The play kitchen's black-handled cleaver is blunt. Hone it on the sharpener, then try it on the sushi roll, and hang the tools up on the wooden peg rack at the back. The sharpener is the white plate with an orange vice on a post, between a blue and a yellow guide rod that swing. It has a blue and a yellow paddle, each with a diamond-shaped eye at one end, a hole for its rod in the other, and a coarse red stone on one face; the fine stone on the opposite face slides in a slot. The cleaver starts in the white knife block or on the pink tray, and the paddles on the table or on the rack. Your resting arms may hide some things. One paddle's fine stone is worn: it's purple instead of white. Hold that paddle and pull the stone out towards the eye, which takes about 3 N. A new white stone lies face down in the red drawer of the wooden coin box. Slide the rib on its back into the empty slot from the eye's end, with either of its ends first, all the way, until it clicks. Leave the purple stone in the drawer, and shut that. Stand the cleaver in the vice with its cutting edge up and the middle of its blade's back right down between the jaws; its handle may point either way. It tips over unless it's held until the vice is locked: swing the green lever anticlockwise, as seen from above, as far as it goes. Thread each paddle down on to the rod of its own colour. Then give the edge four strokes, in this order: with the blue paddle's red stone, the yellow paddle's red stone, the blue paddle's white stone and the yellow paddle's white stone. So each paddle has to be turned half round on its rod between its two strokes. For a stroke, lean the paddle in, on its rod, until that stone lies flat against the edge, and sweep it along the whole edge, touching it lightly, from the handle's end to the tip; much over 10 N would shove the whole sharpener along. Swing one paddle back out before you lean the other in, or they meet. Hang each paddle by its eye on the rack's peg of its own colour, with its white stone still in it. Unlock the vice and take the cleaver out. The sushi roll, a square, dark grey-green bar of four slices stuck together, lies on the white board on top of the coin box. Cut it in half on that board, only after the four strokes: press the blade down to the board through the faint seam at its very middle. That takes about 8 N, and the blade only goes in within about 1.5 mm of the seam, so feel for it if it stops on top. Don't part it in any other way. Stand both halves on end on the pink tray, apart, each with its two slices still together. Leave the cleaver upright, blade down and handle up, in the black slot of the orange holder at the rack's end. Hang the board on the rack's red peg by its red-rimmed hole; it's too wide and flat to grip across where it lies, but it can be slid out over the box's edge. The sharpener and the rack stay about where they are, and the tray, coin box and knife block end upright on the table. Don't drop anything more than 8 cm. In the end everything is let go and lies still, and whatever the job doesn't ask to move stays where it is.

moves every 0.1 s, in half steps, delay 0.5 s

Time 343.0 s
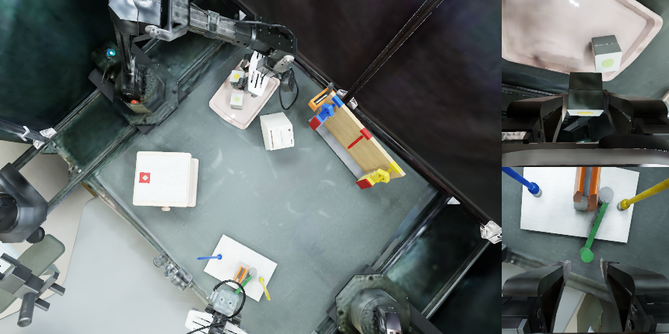C582 R485702185519595523408509537034 L492698343444583505521508598038

L515510519506494506500
L507510513503496503500
L503510509
L503510506
L503508506
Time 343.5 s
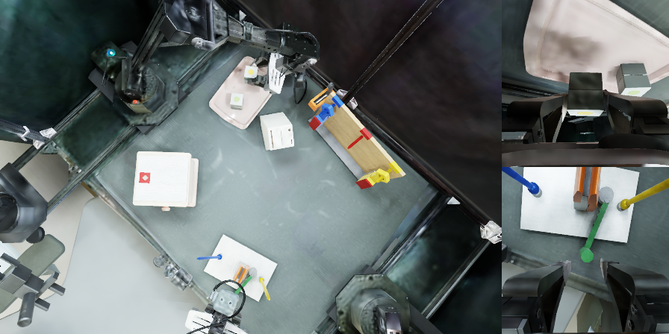C582 R485702185519595523408509537034 L500706351433574508514501599038

L503510506
L501510507503496500500
L501506504
L501500504
L500496506
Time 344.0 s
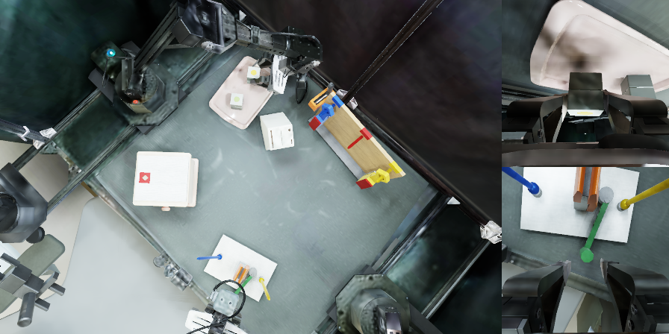C582 R485702185519595523408509537034 L502710352431572508513501599038

L500492506
L500492506
L500492506
L501492504
L501492504
